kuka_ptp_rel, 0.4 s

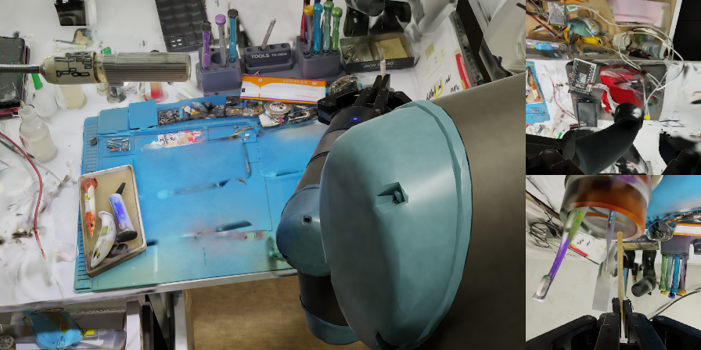R joints 101 -59 127 -227 -126 5, 596 -206 182, 86 -43 -29, 40 90 -14, 5. L joints 110 -114 106 -110 -100 18, 371 522 416, 48 -1 -88, 1 100 -1, 87. Camera -7 -3 845, 59 -5 -80, -13 -99 -4

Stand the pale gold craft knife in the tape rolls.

R: PTP_REL {A1 0.00, A2 3.23, A3 -0.10, A4 -3.12, A5 0.00, A6 0.00}
R: GRIP(0.4)
L: GRIP(87.2)
